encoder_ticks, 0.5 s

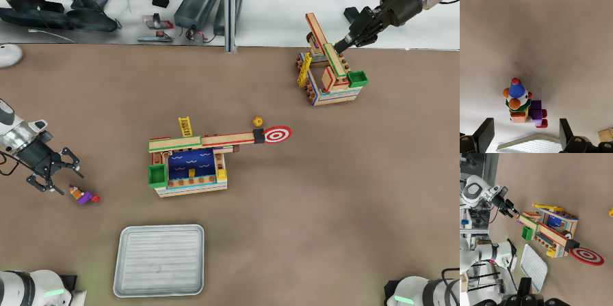R joints 21 14 -20 -94 56 85 -32, 545 -259 420, -28 76 -58, 31 -50 -81, 0. L joints -19 19 30 -140 -37 114 -7, 320 498 59, -42 -54 -73, 77 -64 3, 71. Camera 11 -1 904, 45 0 -89, 2 -100 1
2293,2210,1823,974,2689,3015,1685,0,1831,2263,2385,450,1622,3342,1965,71

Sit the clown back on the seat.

2293,2210,1823,974,2689,3015,1685,0,1828,2289,2351,409,1561,3402,2022,70
